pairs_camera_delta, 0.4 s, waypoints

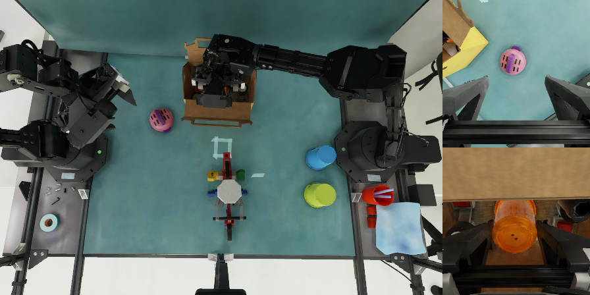R -6 -180 753, 1 25 97, -100 -8 3, 49. L -229 -77 539, 30 21 93, -71 71 7, 66. Camera 784, 0 -21 -98

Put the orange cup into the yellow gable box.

R: position x=+0 y=-1 z=-5 rotation rx=+0.0 ry=+0.1 rz=+0.1 grip=+14 | L: position x=-1 y=+0 z=+1 rotation rx=+0.0 ry=-0.1 rz=+0.0 grip=+1
